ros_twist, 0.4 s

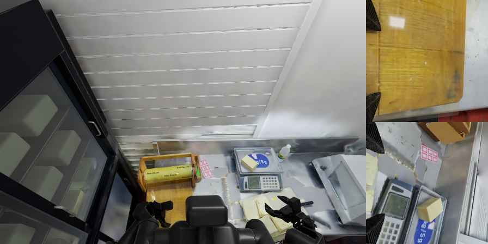R 271 -444 282, 76 31 -57, 39 -92 2, 95. L 232 177 23, -1 -48 -88, -99 -9 6, 95. Camera -115 61 1396, 68 2 -73, 0 -100 -2

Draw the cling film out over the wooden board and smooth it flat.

right_twist: {linear: {x: 0.000, y: 0.000, z: 0.000}, angular: {x: 0.00, y: 0.00, z: 0.00}}
right_gripper: {position: 0.095}
left_twist: {linear: {x: -0.140, y: -0.011, z: -0.004}, angular: {x: 0.00, y: 0.00, z: 0.00}}
left_gripper: {position: 0.095}
